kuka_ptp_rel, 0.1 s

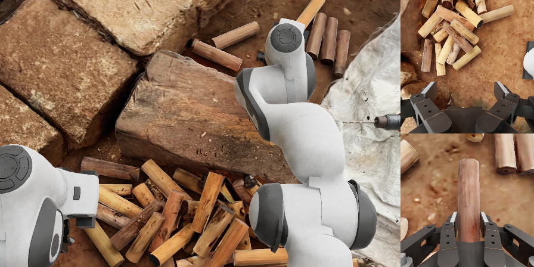R joints -5 68 5 -63 -17 145 -19, 815 -249 -15, 26 -10 -96, -30 -95 2, 32. L joints 0 -42 1 -153 -1 112 45, 327 206 331, 0 -3 -100, -100 -2 0, 85. Camera 144 -42 1326, 33 1 -94, 2 -100 0

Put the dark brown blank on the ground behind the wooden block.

R: PTP_REL {A1 0.01, A2 0.68, A3 0.07, A4 0.80, A5 0.08, A6 -0.35, A7 -0.14}
R: GRIP(0.0)
